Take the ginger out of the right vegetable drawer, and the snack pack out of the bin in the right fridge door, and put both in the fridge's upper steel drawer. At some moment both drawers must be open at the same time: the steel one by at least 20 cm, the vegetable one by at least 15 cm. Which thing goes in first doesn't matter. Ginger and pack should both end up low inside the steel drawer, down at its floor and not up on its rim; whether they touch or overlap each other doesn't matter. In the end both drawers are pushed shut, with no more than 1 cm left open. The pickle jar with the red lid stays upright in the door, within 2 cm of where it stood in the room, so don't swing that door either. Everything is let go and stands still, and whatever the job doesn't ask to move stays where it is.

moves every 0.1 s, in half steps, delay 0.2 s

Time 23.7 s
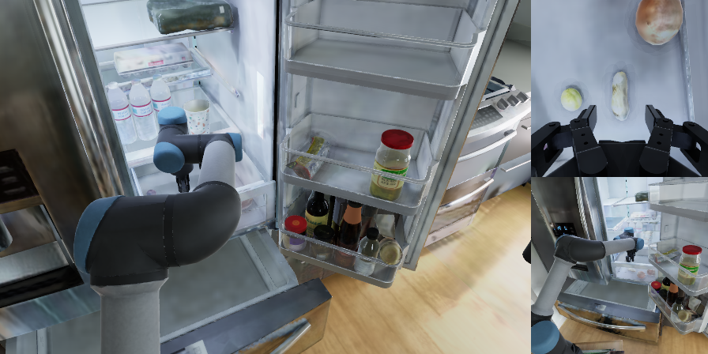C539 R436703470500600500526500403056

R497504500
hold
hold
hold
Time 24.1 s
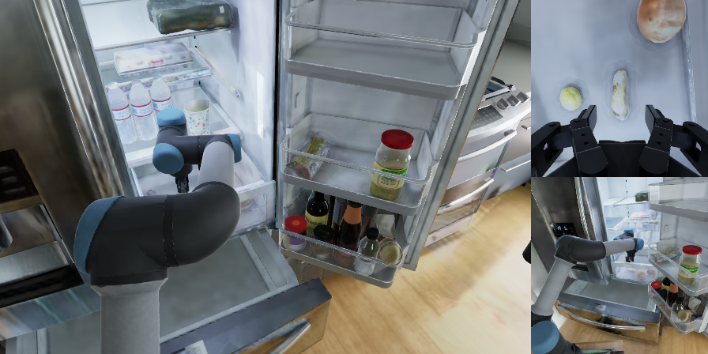C539 R435704470500600500526500403056

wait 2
R503508500
R503520500500502500500
R501552499500504500500
R502582496500506500500
R502602496500506500500
R502612496500506500500
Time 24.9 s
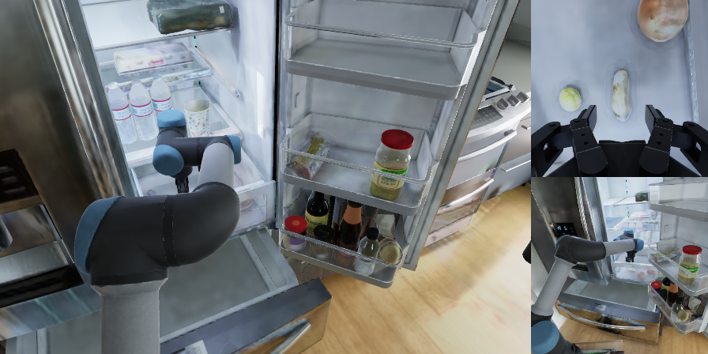C539 R435706470500600500525500403056

R502600496
R502584496
R502560496500502500486
R502538496500502500486
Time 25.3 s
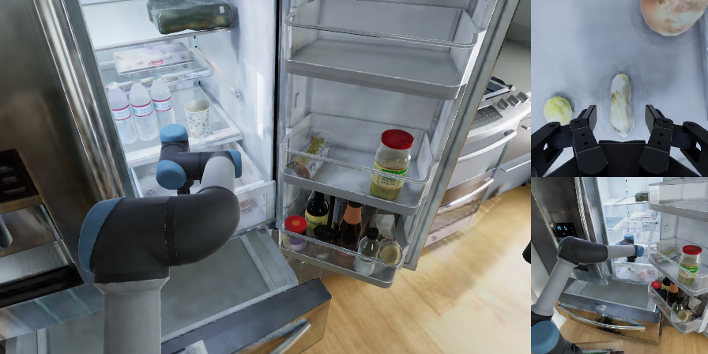C539 R435718470500600500523500403056

R503524497500500500476
R501514499500500500476
R501510499499500501476
R501508499497500500482
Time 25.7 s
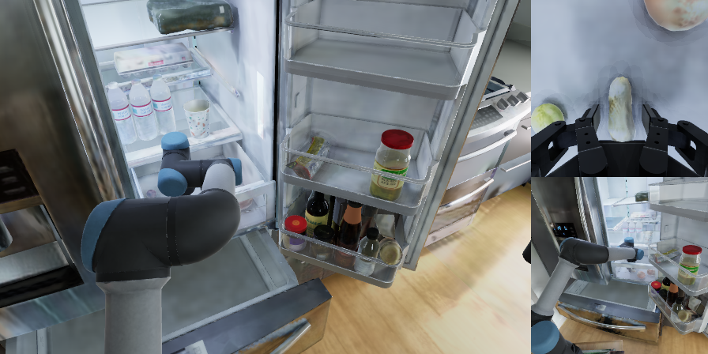C539 R435723470500600501522501403045

R503508497497500500464
R501504499499500499468
R501502499500500500472
R501502499500500500473
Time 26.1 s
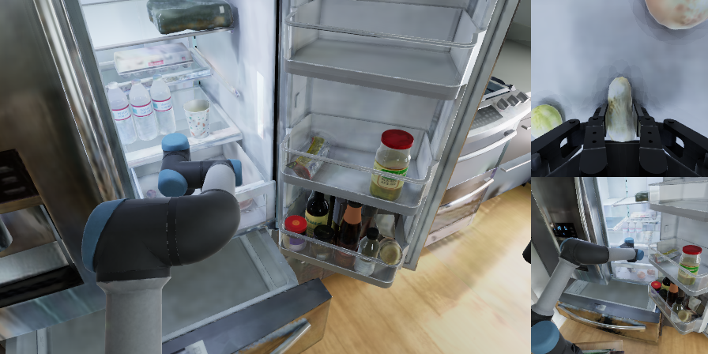C539 R435724470500600500522500403028

R501502499500500500473
hold
R501492499
R501482499
R501452499
R501424499
R503378500
R503342500
R506310495
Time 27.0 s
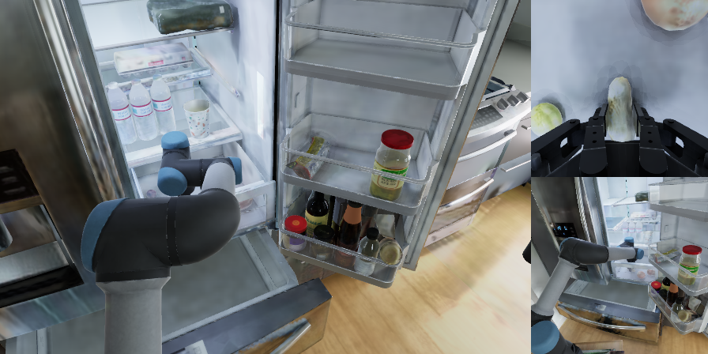C539 R435721469500600499522499403027

R510288488
R517282474
R523282463
R526304457
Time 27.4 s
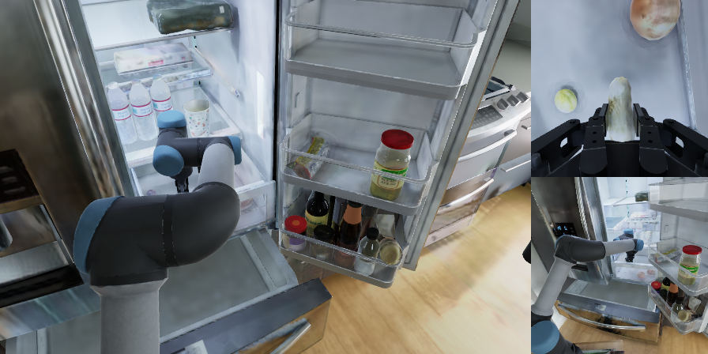C539 R435702468500600499523499403027

R524326456
R521364464
R517394471
R512426481
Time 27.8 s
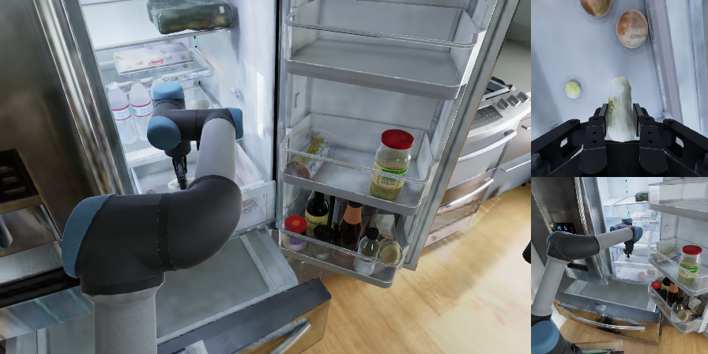C539 R438680464500600499523499403027

R507448490
R506464495
R504474499
R503478500
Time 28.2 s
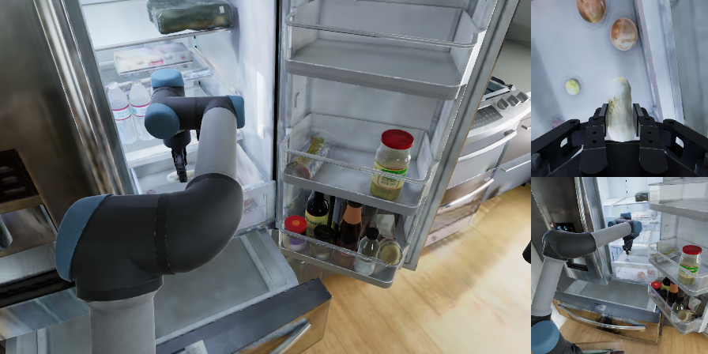C539 R439672461500600499523499403027

R503480500
R501482501
R501486501
R500492500
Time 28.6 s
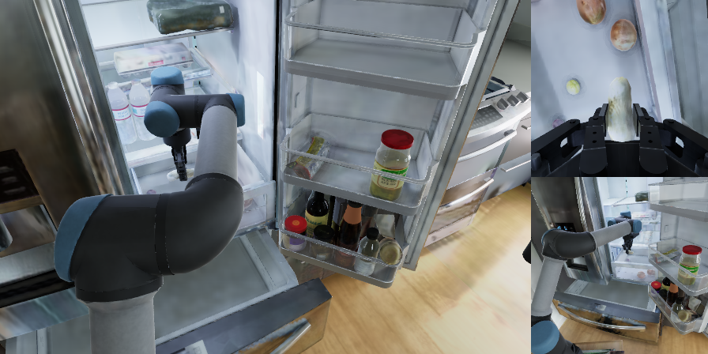C539 R440670461500600499522499403027

hold
hold
hold
R500504500
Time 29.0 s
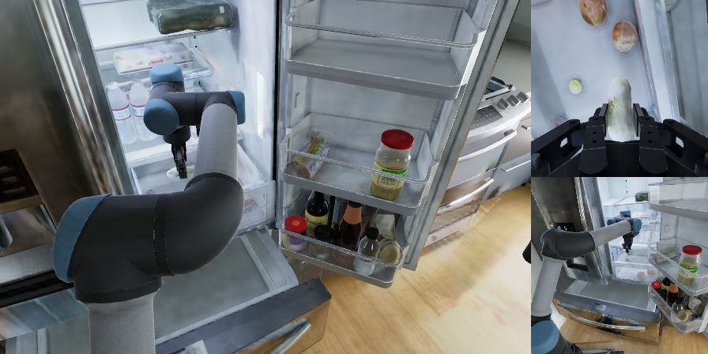C539 R440668461500600500522500403027

R500504500
R500504500
R500504500
R500504500
R500504500
R500504500
R502504490
R502504482500498500490
R506504451500494500490
R510500425500490500490
R514498386500484500490
R520496354500480500490
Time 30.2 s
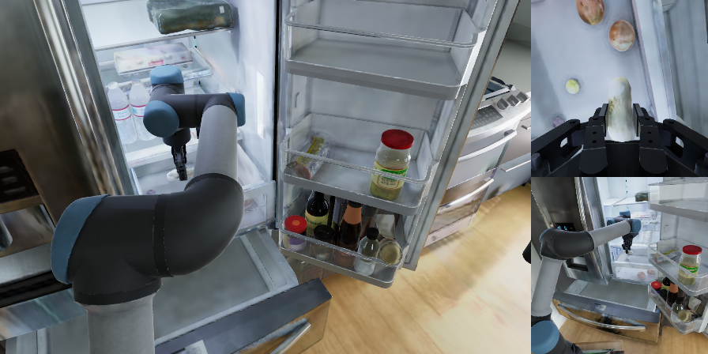C539 R440669458500600500523500403027

R524498325500476500490
R526500304500472500490
R526524304503472500490
R524546308503474500490
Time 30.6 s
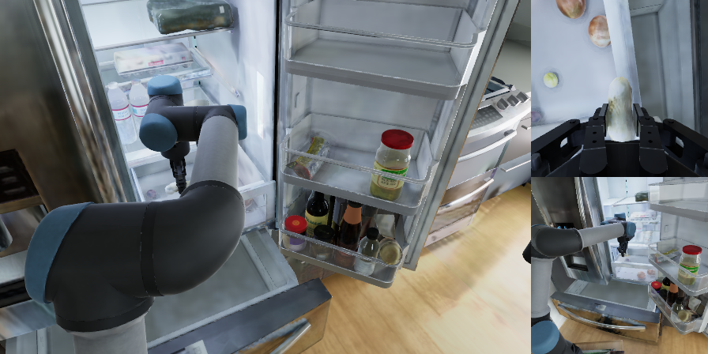C539 R442669443500600499531499405027

R519590338503478500490
R514626367501482501490
R508662408500488500490
R502688443500492500490
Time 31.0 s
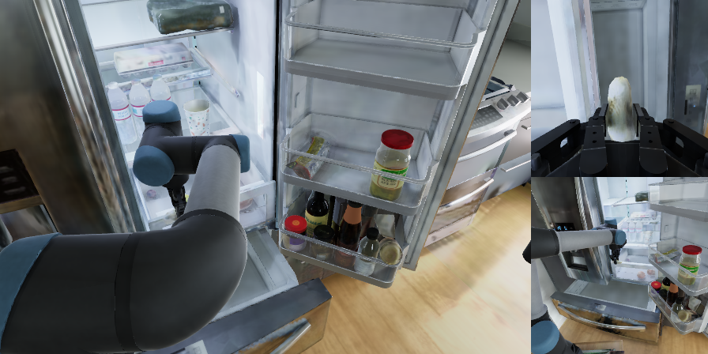C539 R445675420500600500541500409027

R498702469
R496714484
R495720491
R493722495
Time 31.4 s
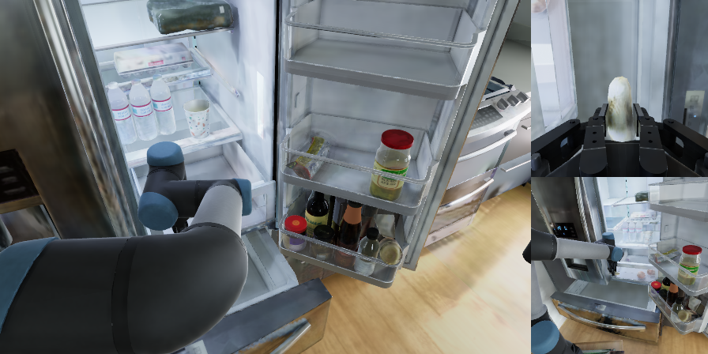C539 R446696412500600500544500410027

R492724497
R490724498
R489724502
R488724505
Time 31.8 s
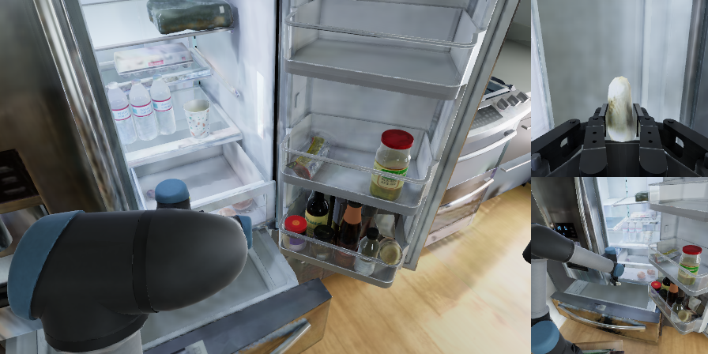C539 R445722412500600500545500411027

R488714508
R488704511
R490676510
R490650510
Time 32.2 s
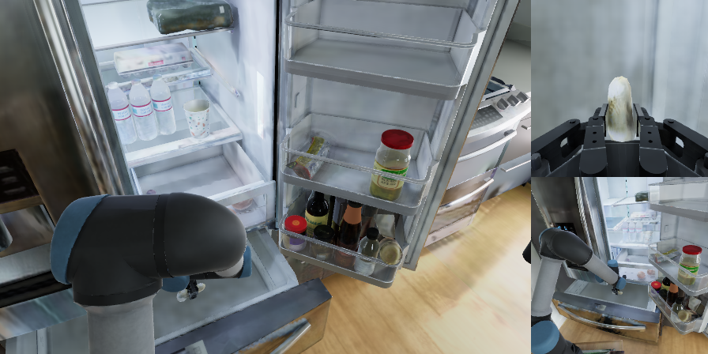C539 R444748413500600500545500411027

R493614507
R493586504
R494556503500500500514
R496534501
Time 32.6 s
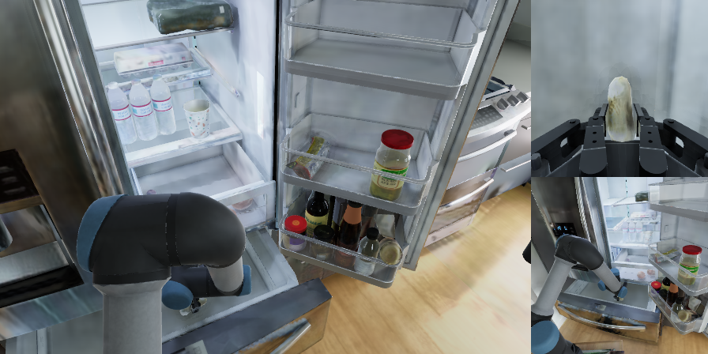C539 R443767414500600499545499411027

R496518501501500501517
R496508501501500501517
R497504503501500501516
hold
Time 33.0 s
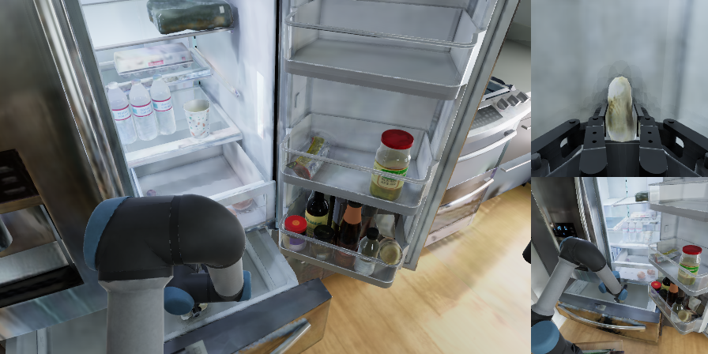C539 R443772414500600499545499411034

hold
hold
hold
hold
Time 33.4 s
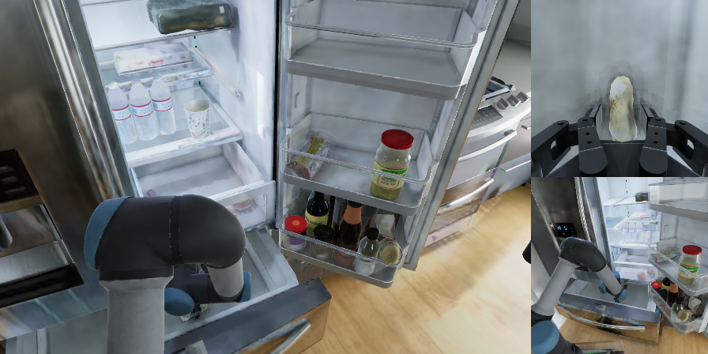C539 R443773415499600500545500411044

R500488500
R500476497
R503444494
R505414490
R508370488499500499492
R510336485499500499492
R513306485501500499480
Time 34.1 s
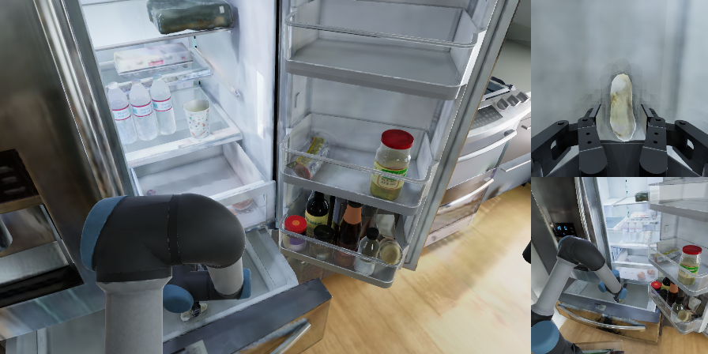C539 R443768414499600500545500411044

R517286487503500500480
R517280495514500506475
R517278503525500512478
R515286516542500521480
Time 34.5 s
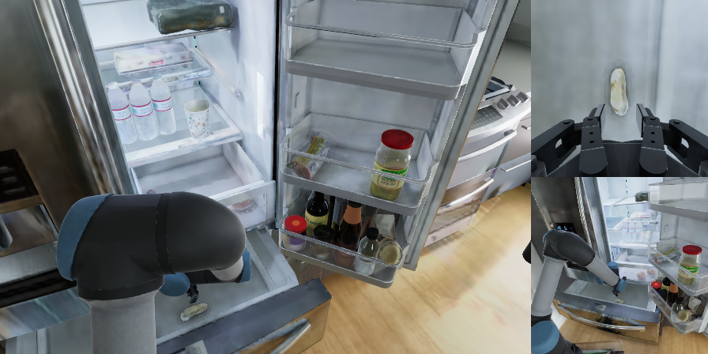C539 R444747413500600500545501411032

R513296526554500526485
R511308536567500534486
R510316543575500537490
R507330548575500537490
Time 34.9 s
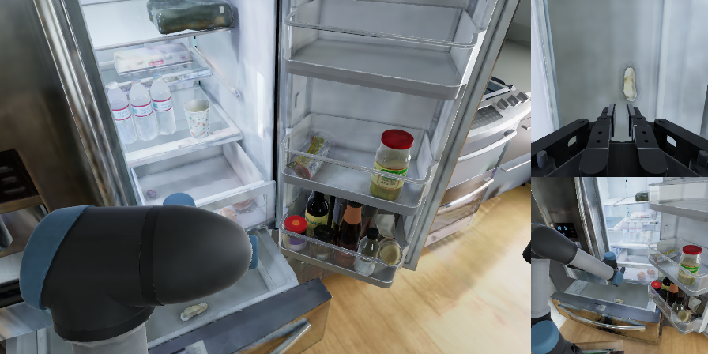C539 R445721416492599515544517412013

R504340551574500535492
R495372559560500529494
R485402566547500522500
R482436560529500514500
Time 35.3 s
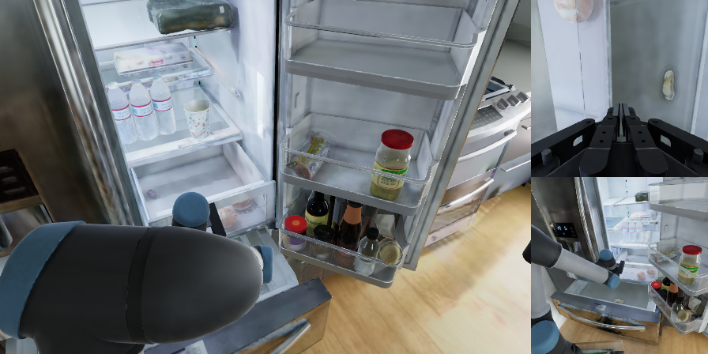C539 R446701422478587544539549422003

R480462554518500508500
R486480541510500505500
R491490525
R494494514
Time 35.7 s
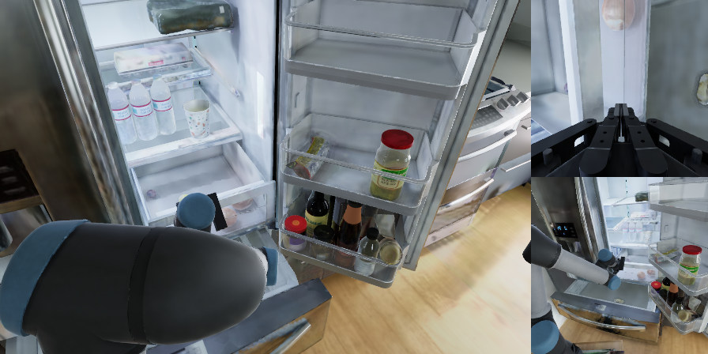C539 R444692429472578556535563431002

R497498506
hold
hold
hold
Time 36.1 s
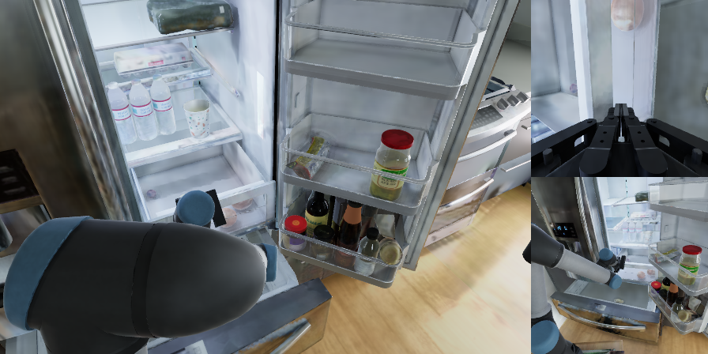C539 R443691431471576558534564432002

R497498506
R494500511
R489500518
R488500522
R485500531
R482502539
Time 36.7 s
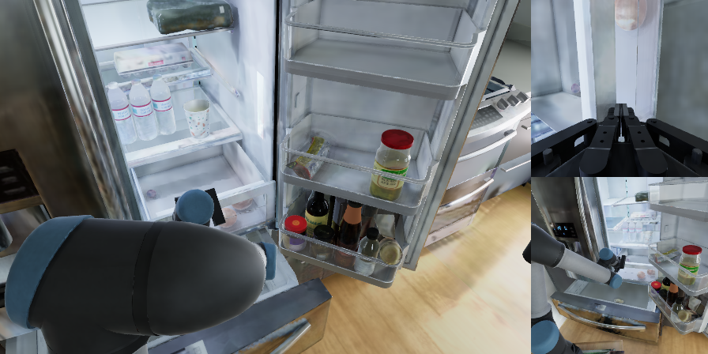C539 R442690433471576558534565432002

R475502550
R471502560
R465502574
R459502585
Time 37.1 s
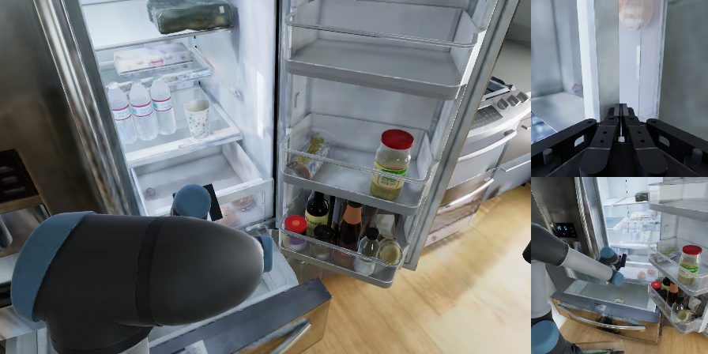C539 R440690437471576558534565432002

R452502596
R449502604
R446502607
R445502611
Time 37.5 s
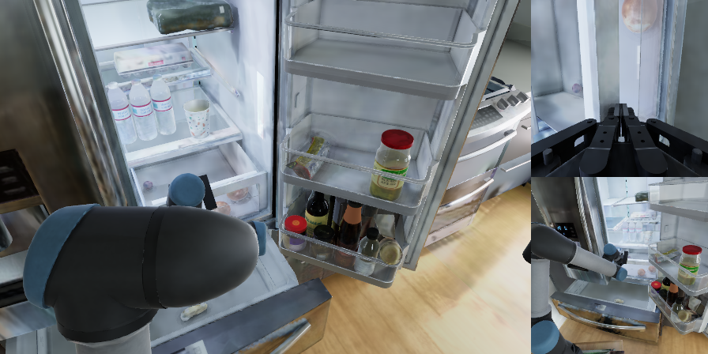C539 R435690447471576558534565432002

R443502612
R445502614
R446502610
R446502607
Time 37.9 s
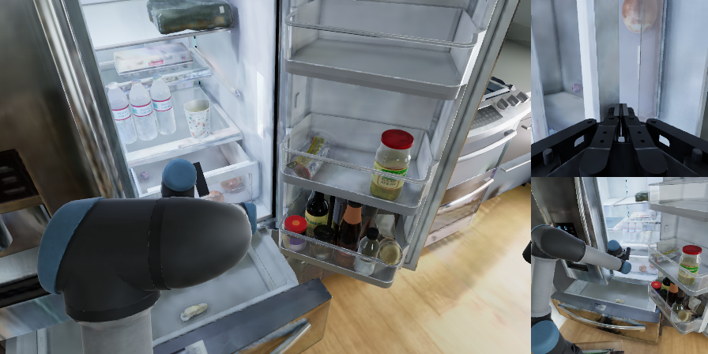C539 R428690460471576558534565432002

R452502599
R456502590
R463502578
R468502568
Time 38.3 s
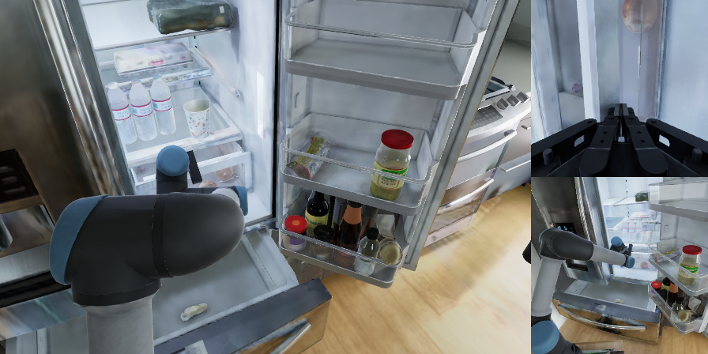C539 R422690473471576558534565432002

R474504554
R478504544
R485504533
R489504526
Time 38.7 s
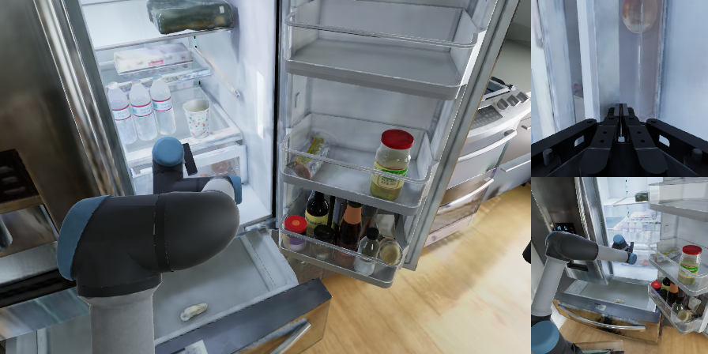C539 R417690482471576558534565432002

R494504517
R497504508
R498504504
hold
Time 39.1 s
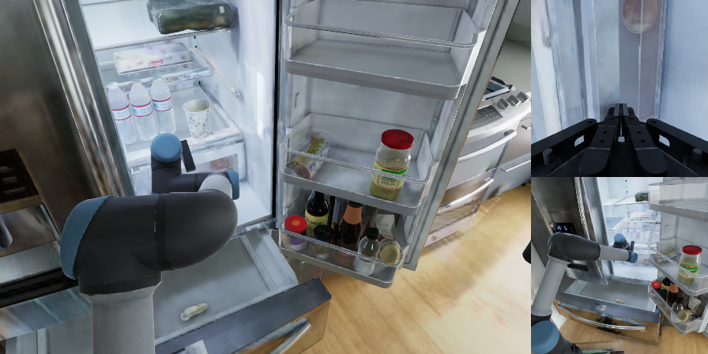C539 R416690485471576558534565432002

hold
hold
hold
hold
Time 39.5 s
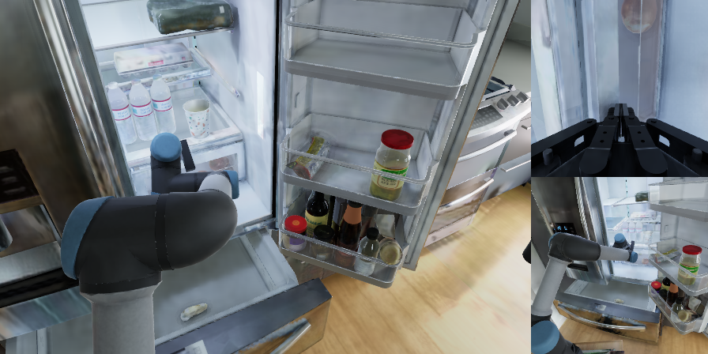C539 R415691486471576558534565432002

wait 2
R506494492
R511490482
R527478456
R542466434
R565448399
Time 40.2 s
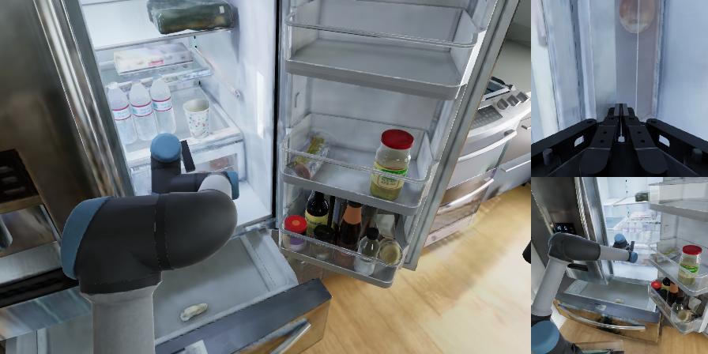C539 R416691485471577557534564431002

R583432372
R600414355503498494499
R612402344506496489499
R620388347509490481499
